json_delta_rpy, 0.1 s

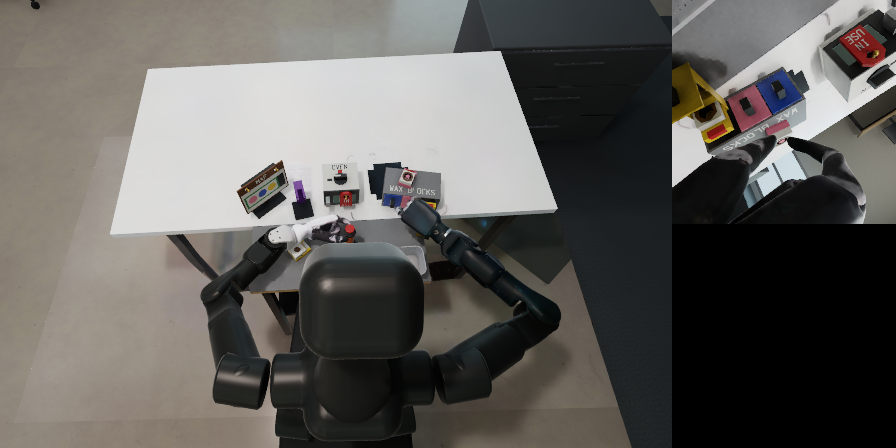R 482 -180 152, 72 15 -68, 28 84 47, 9, tips 1 98 166, 0 131 176, -12 94 122, -29 102 125, -46 106 121. L 424 -14 116, -58 -82 -1, 82 -58 2, 22, tips -2 107 157, -2 156 162, 11 110 106, 31 106 108, 49 108 108. Camera -92 20 1174, 46 0 -89, -2 -100 -1

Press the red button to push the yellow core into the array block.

{"right": {"position": {"x": -5.1, "y": 15.9, "z": 6.0}, "rotation": {"roll": 4.8, "pitch": 4.2, "yaw": 0.8}, "grip": 0.06}, "left": {"grip": 0.00}}
